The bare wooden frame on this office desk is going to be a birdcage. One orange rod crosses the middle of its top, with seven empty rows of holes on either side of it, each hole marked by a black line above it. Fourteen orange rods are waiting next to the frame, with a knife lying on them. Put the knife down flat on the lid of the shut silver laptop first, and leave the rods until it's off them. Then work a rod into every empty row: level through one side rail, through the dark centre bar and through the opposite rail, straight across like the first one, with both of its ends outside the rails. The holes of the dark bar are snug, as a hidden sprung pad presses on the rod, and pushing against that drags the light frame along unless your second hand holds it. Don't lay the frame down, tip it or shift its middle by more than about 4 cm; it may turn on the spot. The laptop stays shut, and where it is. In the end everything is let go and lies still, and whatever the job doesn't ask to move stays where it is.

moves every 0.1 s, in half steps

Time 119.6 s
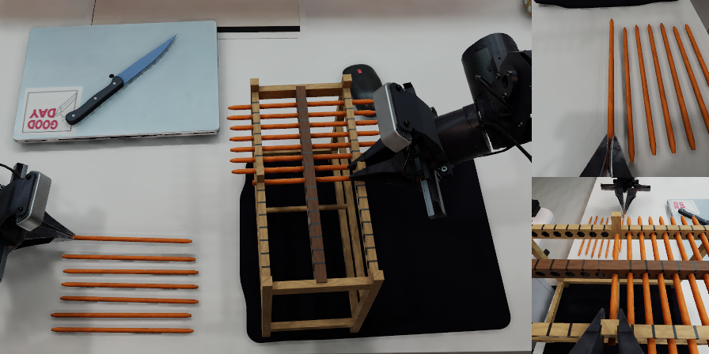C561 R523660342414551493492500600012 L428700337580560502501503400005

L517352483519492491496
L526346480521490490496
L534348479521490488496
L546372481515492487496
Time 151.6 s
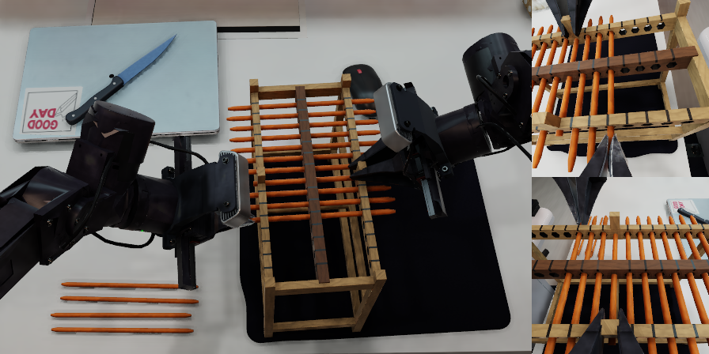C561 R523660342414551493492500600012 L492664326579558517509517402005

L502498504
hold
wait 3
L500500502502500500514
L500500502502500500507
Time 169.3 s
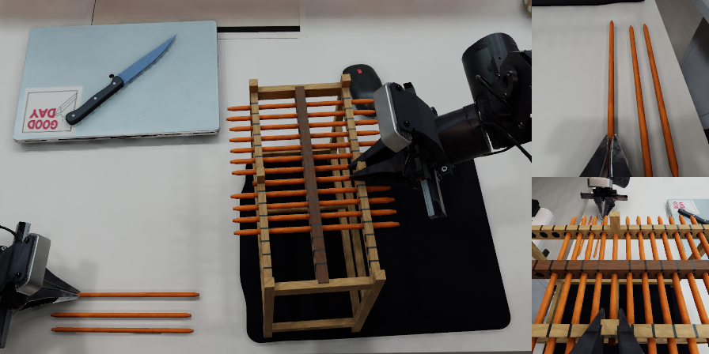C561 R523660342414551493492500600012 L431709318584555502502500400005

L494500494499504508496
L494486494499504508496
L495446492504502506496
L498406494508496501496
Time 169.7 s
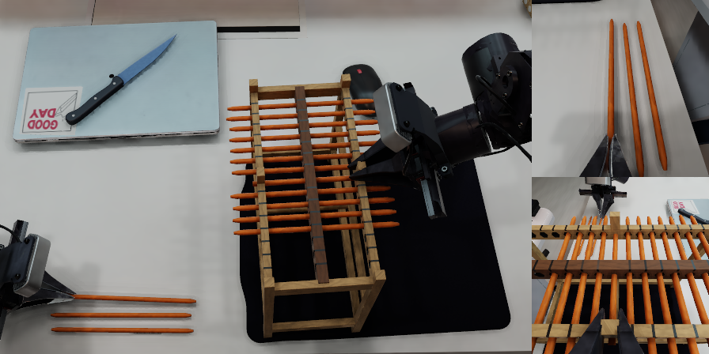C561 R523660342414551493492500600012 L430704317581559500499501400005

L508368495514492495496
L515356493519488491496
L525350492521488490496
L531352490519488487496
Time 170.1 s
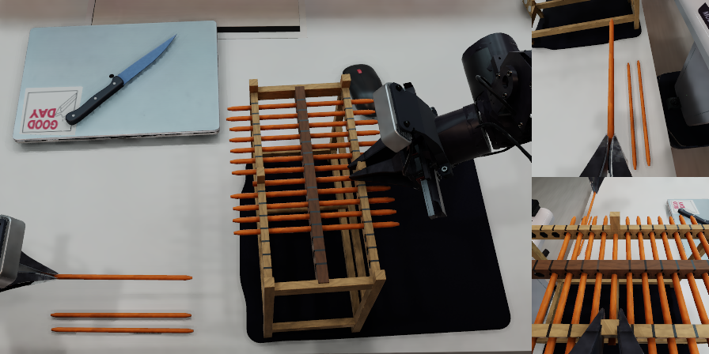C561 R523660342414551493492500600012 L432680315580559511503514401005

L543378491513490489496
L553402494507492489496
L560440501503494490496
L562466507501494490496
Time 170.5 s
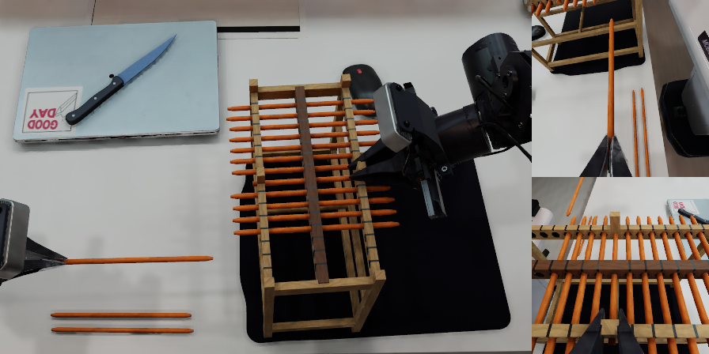C561 R523660342414551493492500600012 L441666314580558515506518402005

L561482511501496490496
L561484513503496490496
L547482510503496490496
L533482509503496490496
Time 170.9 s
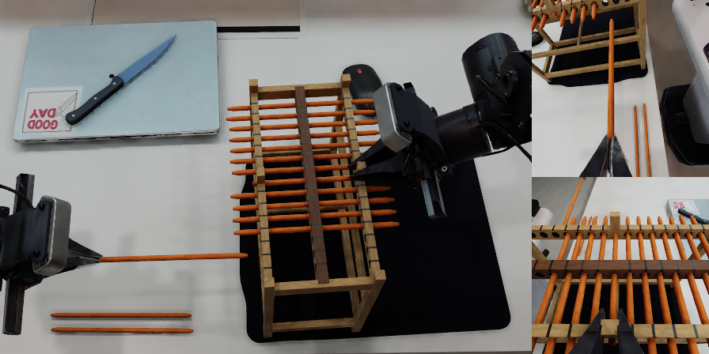C561 R523660342414551493492500600012 L449667315580558516507517402005

L522484506501498490496
L518484505503498492496
L514482503503500492496
L510484503503500492496
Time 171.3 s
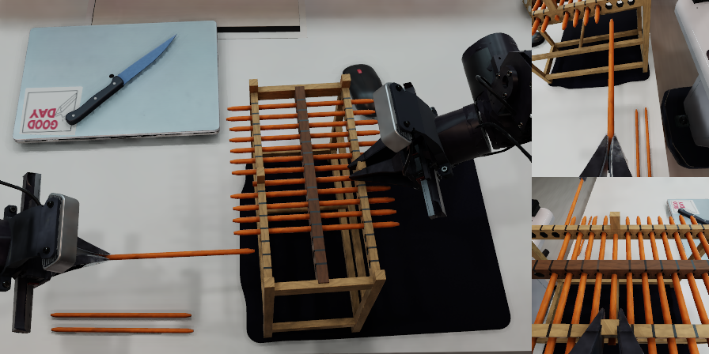C561 R523660342414551493492500600012 L451666315580558517508517402005

L508484503503500492496
L506484502503500492496
L506484502503500492496
L508484503503500492496
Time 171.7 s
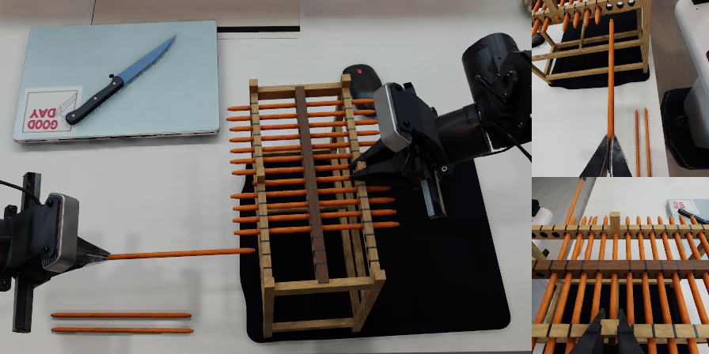C561 R523660342414551493492500600012 L451666315580557517508517402005

L506486500502500494496
L504490500
L502494502
hold
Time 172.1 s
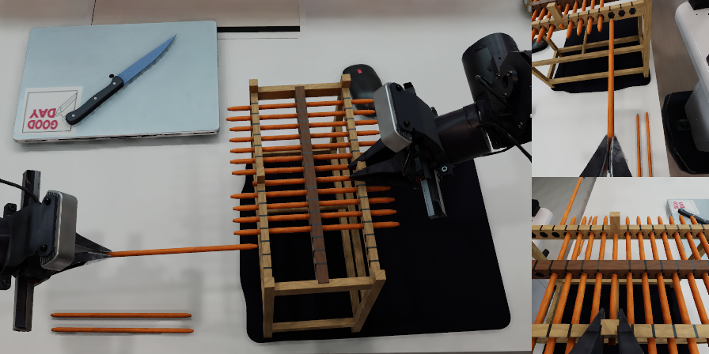C561 R523660342414551493492500600012 L452665315581556517509518402005

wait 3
L502498500
L504498500
L504498498
L504498498
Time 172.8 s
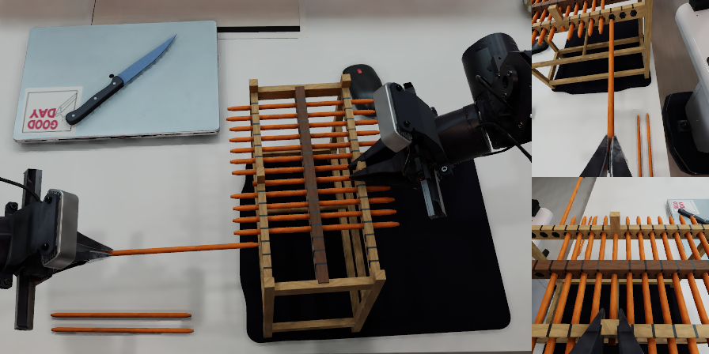C561 R523660342414551493492500600012 L453664316581555517509518402005

L504500498
L506502500
L504502498
L504502498
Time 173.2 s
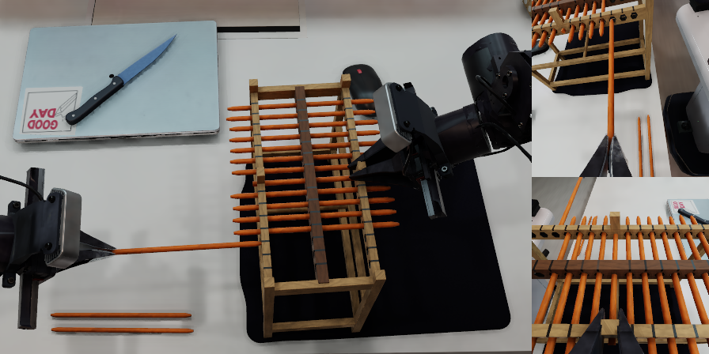C561 R523660342414551493492500600012 L453664316582555517509518402005

L504502498
L504502498
L504504498
L504504498
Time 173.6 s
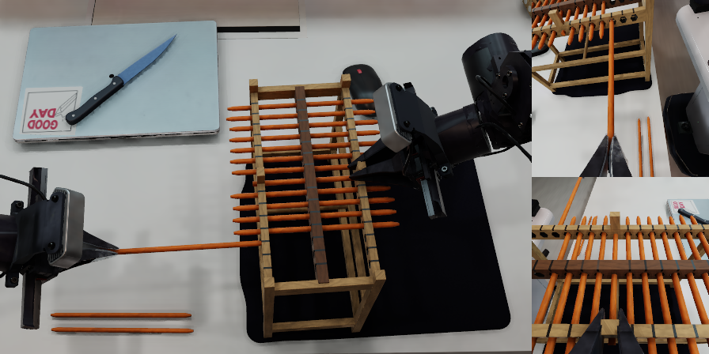C561 R523660342414551493492500600012 L454664316582555517509518402005

L502504498
L500504498
hold
L500504498
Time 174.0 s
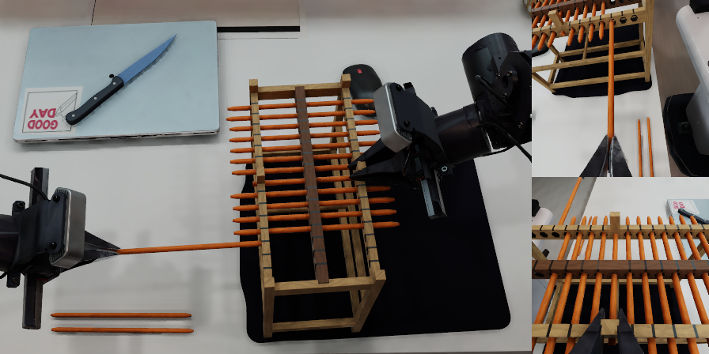C561 R523660342414551493492500600012 L455664316582555517509518402005

L500504498
hold
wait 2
L510502499
L524500500
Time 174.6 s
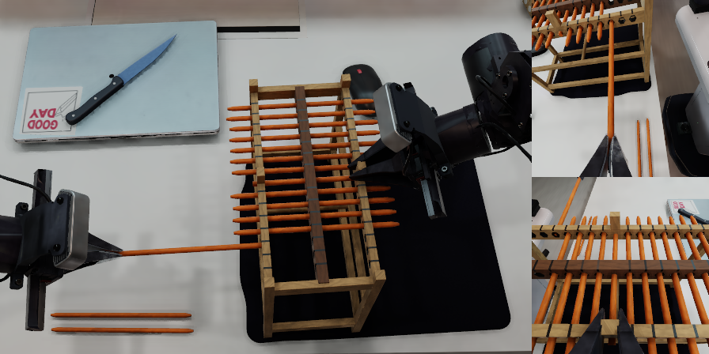C561 R523660342414551493492500600012 L456664315582555517509518402005

L540498503
L548500504500498502496
L548500504
L542500505
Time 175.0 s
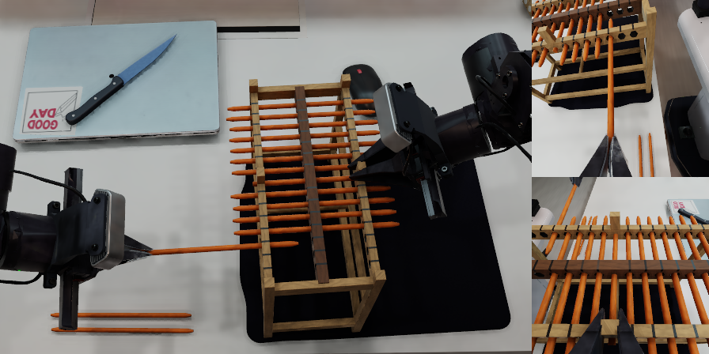C561 R523660342414551493492500600012 L465664316581556518508519402005

L540500505
L538500505
L542500507
L546500506
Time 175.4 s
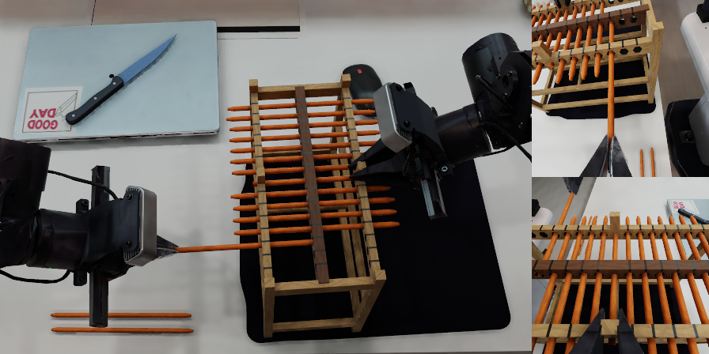C561 R523660342414551493492500600012 L472664317580557518509518402005

L554500506
L556500506
L558500506
L558498506
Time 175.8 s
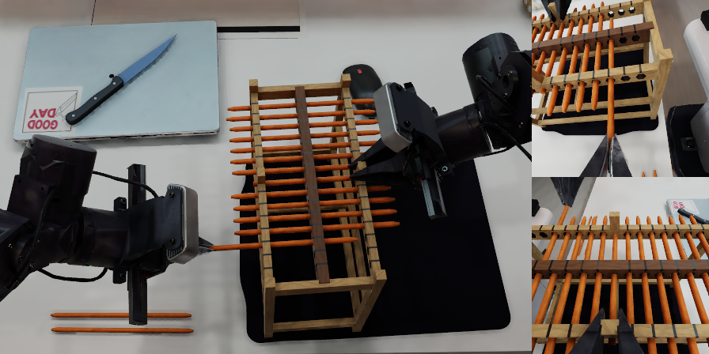C561 R523660342414551493492500600012 L482664317580557518509518402005

L558500506
L558498506
L548498506
L536500505
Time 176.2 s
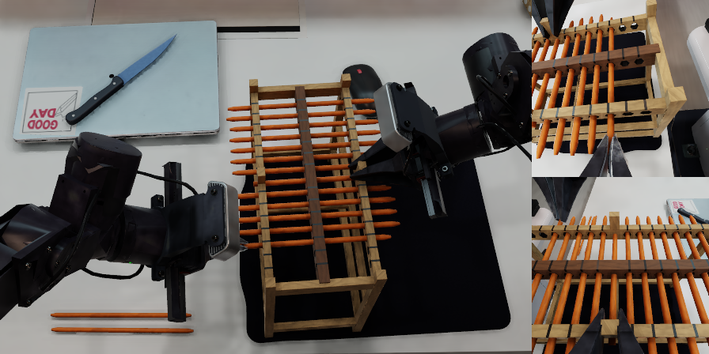C561 R523660342414551493492500600012 L491664318580557518509518402005

L520498504
L510500503
L506500502
L506500502
L506500502
L506500502
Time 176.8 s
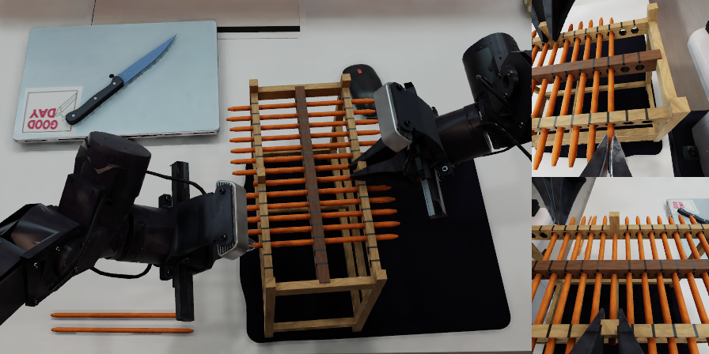C561 R523660342414551493492500600012 L492664318580557518509518402005

L504500502
hold
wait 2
L500500502500500500514
L500500502500500500507
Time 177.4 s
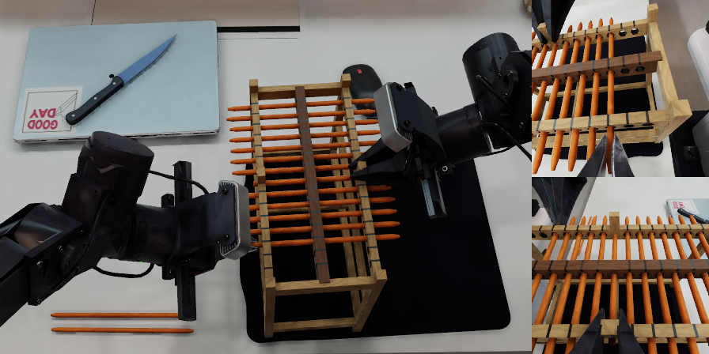C561 R523660342414551493492500600012 L493665318580557517509518402011

hold
L498496502
L498496502
L498496502
L498496502
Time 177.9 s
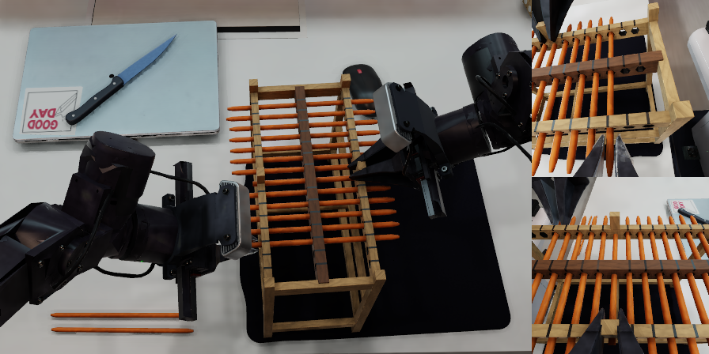C561 R523660342414551493492500600012 L493665319580557518509518402012

L486496499
L474498496
L446506492
L427516486
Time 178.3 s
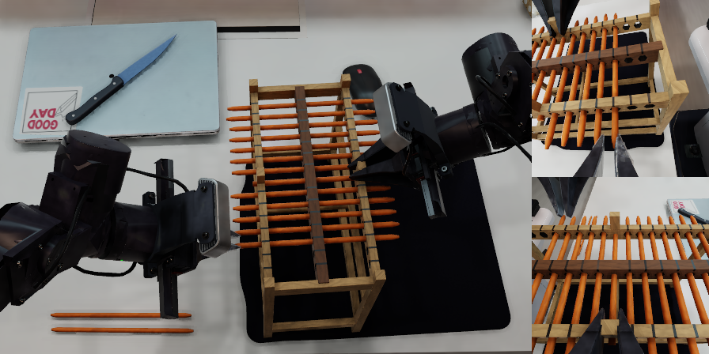C561 R523660342414551493492500600012 L486664319580556519510519402012

L403536482490504501500
L393550478486508501500
L388564473482510501507
L392568472482512499507
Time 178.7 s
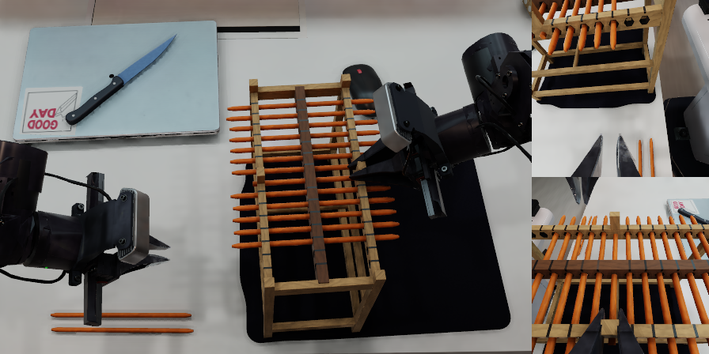C561 R523660342414551493492500600012 L465673318580558514509512401016

L394570472482512497505
L396568472482512497500
L400566474486510497500
L402566472488510495500
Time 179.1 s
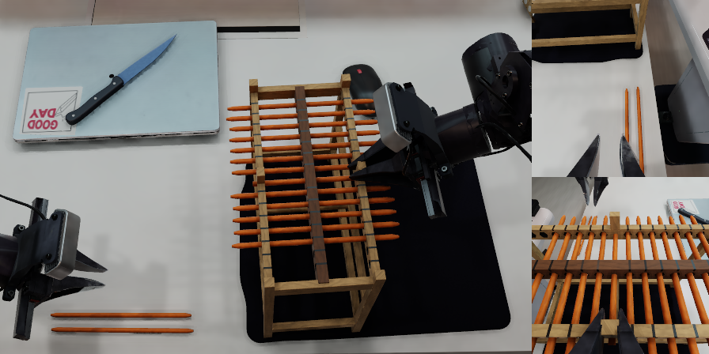C561 R523660342414551493492500600012 L444686315581559506506502400019

L406570475492508497500
L412572475494508498500
L433564479498506498500
L451556480
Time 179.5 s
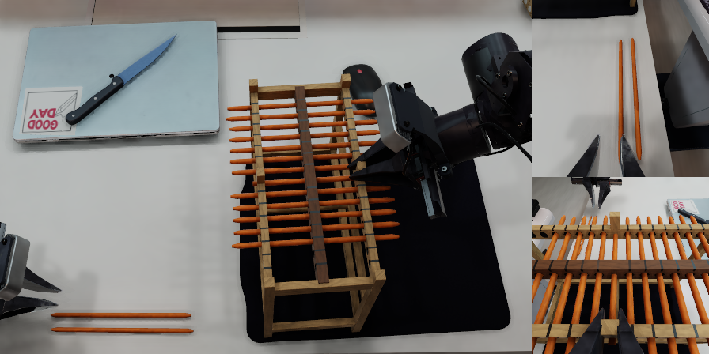C561 R523660342414551493492500600012 L427699313581558504505501400019

L475540484
L491528487
L501512490
L505506488494502498500
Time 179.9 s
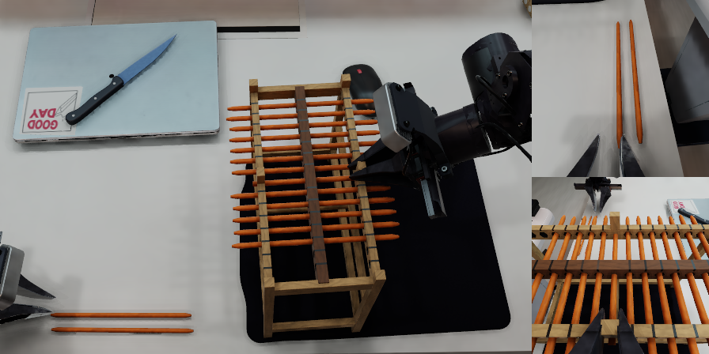C561 R523660342414551493492500600012 L425704313581558504503502400019

L505502488492502497500
L505500486492500497500
L505500486492500497500
L505498486494500498500
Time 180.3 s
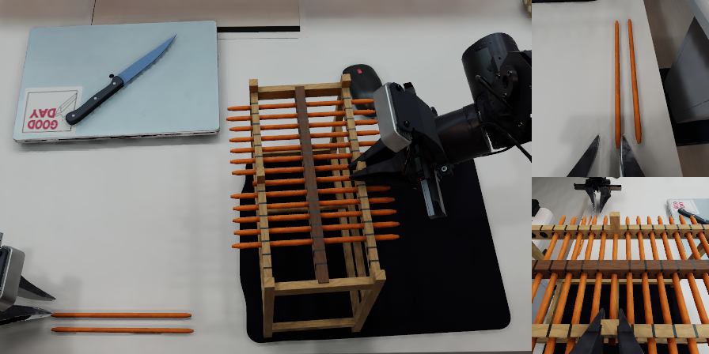C561 R523660342414551493492500600012 L425704312581558503503501400019

L505498490
L503498492
L502498496
hold
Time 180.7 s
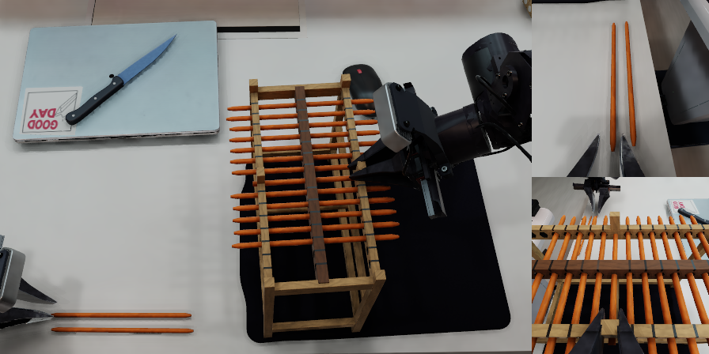C561 R523660342414551493492500600012 L425704311582558502503499400019

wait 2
L506508500500500500495
L512516501500500500495
L514526505
L516532505
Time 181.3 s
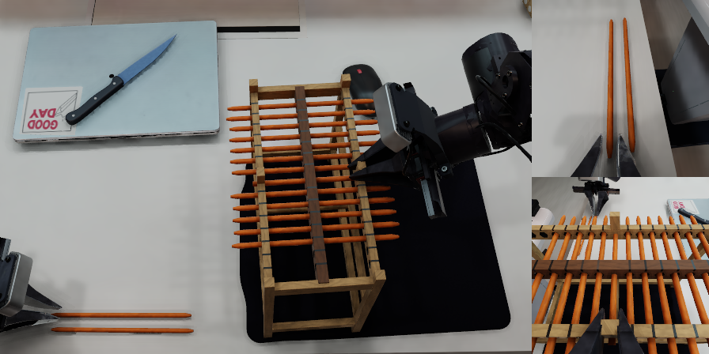C561 R523660342414551493492500600012 L427707311581558501502499400014

L511530507
L506524506
L502518506
L498516504
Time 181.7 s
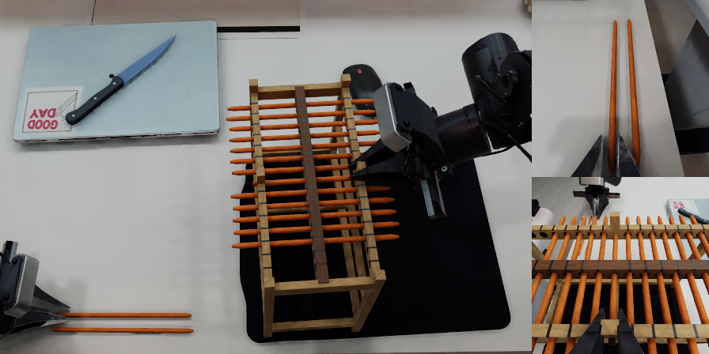C561 R523660342414551493492500600012 L429709311583556503505499400014

L494516502500504506486
L494516502500504506486
L494516496500504506500
L494516496500504506500
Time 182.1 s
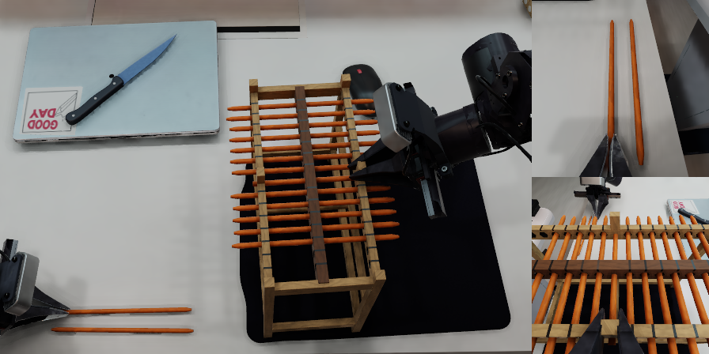C561 R523660342414551493492500600012 L429709312583555504505500400005

L494516496500504506500
L494500496500504506496
L494486496500504506496
L496446494504502506496
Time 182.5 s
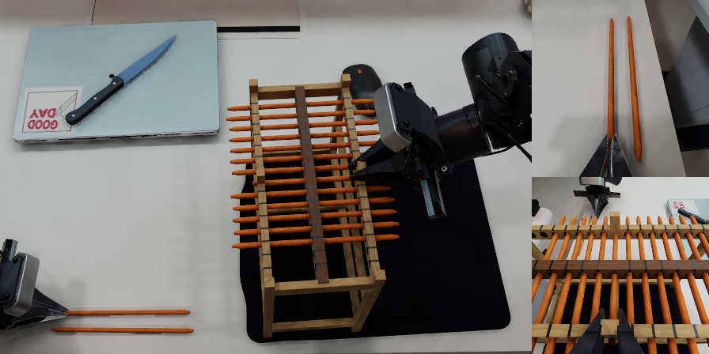C561 R523660342414551493492500600012 L428708311581558502503500400005

L502406496508498501496
L516368497514494495496
L524356496517492491496
L534350497521490488496
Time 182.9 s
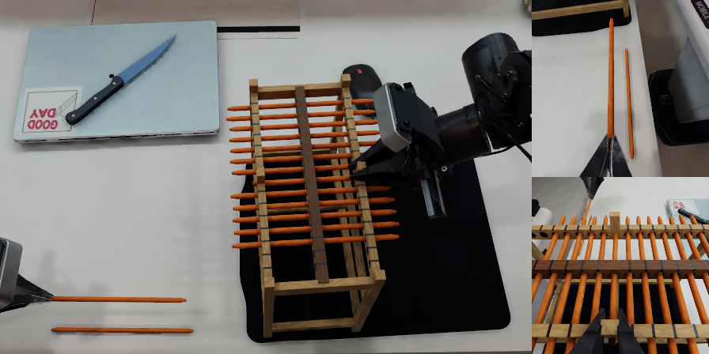C561 R523660342414551493492500600012 L430686310579560509503510401005

L542352497519490487496
L552376498513492489496
L560400501507492489496
L562440503503494488496
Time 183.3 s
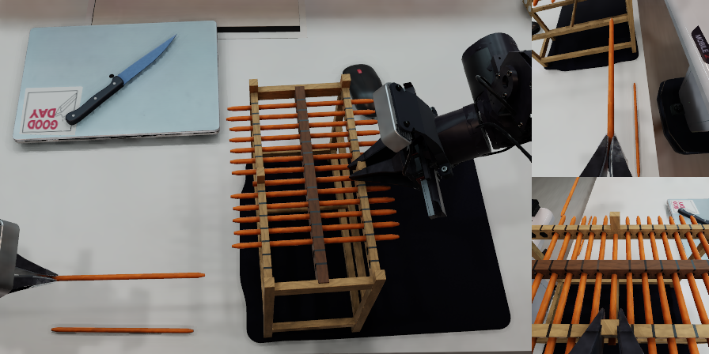C561 R523660342414551493492500600012 L438667309580559516506518402005

L563466509501494488496
L561482513501496490496
L561484513501496490496
L547484512501496490496
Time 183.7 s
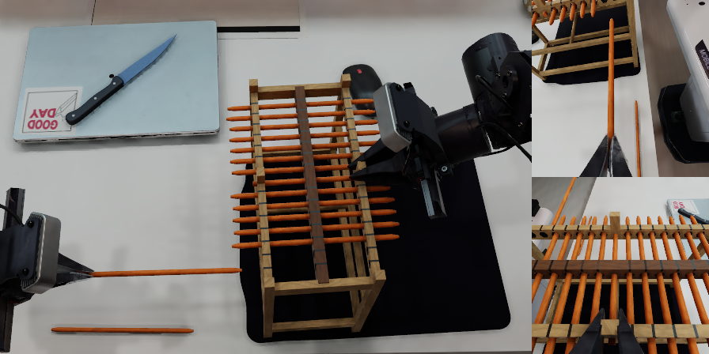C561 R523660342414551493492500600012 L448667310580559516506517402005

L535482509501496490496
L524482506503496490496
L518484503503498490496
L512484503503500492496
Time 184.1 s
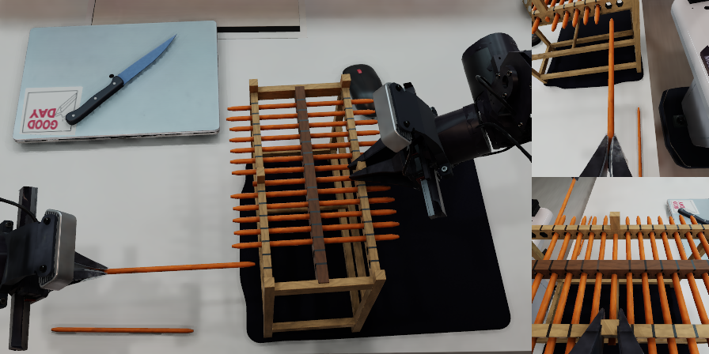C561 R523660342414551493492500600012 L451666311580558517508517402005

L510484503503500492496
L508484503503500492496
L508484503503502492496
L508484501503502492496
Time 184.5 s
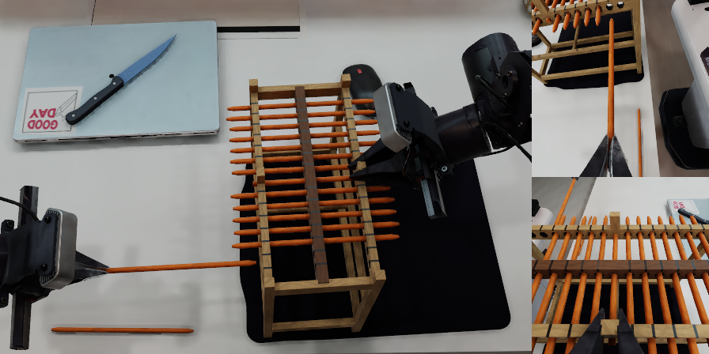C561 R523660342414551493492500600012 L452666311580557517509517402005

L508486501503502492496
L504492500
L502494500
hold
